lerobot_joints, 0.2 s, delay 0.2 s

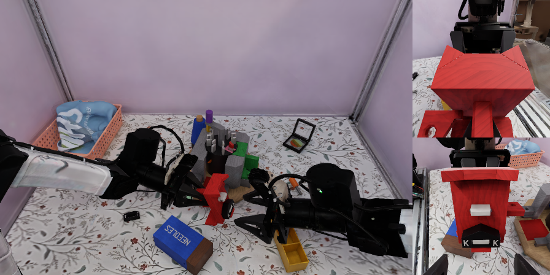R joints 59 69 34 12 -12 -4, 171 -62 183, 32 87 -37, 94 -35 0, 64. L joints -40 101 51 26 66 21, 201 18 180, -34 -93 -15, -94 34 0, 14. Camera -171 12 679, 76 2 -65, 2 -100 0
{"right_j1.pos": 58.8, "right_j2.pos": 68.9, "right_j3.pos": 33.5, "right_j4.pos": 12.0, "right_j5.pos": -12.4, "right_j6.pos": -3.6, "right_grip.pos": 68, "left_j1.pos": -40.4, "left_j2.pos": 101.3, "left_j3.pos": 51.4, "left_j4.pos": 25.6, "left_j5.pos": 66.3, "left_j6.pos": 21.1, "left_grip.pos": 15}

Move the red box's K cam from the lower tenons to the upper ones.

{"right_j1.pos": 59.7, "right_j2.pos": 74.8, "right_j3.pos": 34.8, "right_j4.pos": 17.7, "right_j5.pos": -11.7, "right_j6.pos": -2.9, "right_grip.pos": 72, "left_j1.pos": -40.4, "left_j2.pos": 101.3, "left_j3.pos": 51.4, "left_j4.pos": 25.6, "left_j5.pos": 66.3, "left_j6.pos": 21.1, "left_grip.pos": 0}
